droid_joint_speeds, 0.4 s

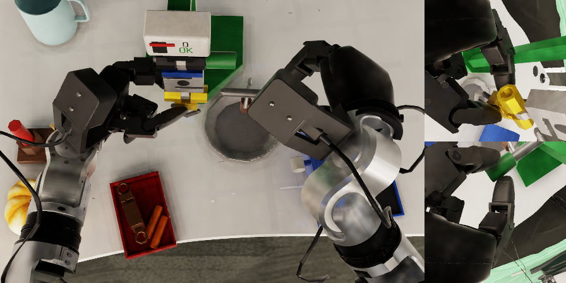R joints -22 -6 25 -29 -89 70 51, 312 -80 212, 31 49 -81, 94 -29 19, 16, tips 4 72 129, 2 96 125, -44 44 62. L joints -32 29 -28 30 -31 3 -16, 342 43 173, -21 -95 -22, -98 21 2, 17, tips 17 -70 128, 17 -90 131, -33 -36 59. Camera 65 55 777, 34 -6 -94, -18 -98 0

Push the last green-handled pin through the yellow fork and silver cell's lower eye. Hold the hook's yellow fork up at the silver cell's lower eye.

[-0.04, 0.07, 0.04, 0.08, -0.04, 0.03, -0.02, 1.00, 0.000, 0.000, 0.000, 0.000, 0.000, 0.000, 0.000, 0.000, 0.000, 0.01, 0.04, 0.01, -0.08, -0.03, 0.06, 0.01, 1.00, 0.000, 0.000, 0.000, 0.000, 0.000, 0.000, 0.000, 0.000, 0.000]
